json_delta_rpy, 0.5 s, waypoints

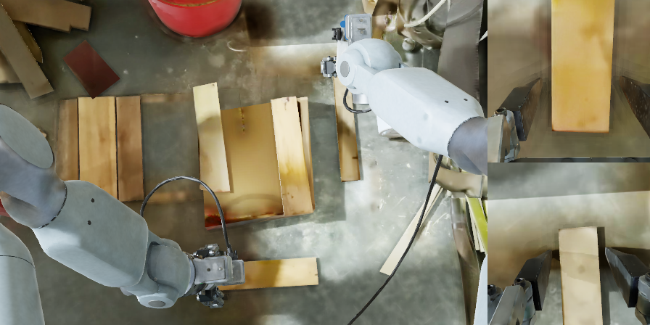R 591 -215 12, 34 0 -94, 0 -100 0, 50. L 178 46 14, 0 -31 -95, -100 -4 1, 69. Camera 132 12 1330, 20 -1 -98, -6 -100 0

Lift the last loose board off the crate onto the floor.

{"right": {"position": {"x": -0.1, "y": -0.2, "z": 18.1}, "rotation": {"roll": 0.1, "pitch": -0.3, "yaw": 0.0}, "grip": 0.50}, "left": {"position": {"x": 7.8, "y": 2.8, "z": 34.0}, "rotation": {"roll": 0.2, "pitch": 0.0, "yaw": -0.1}}}
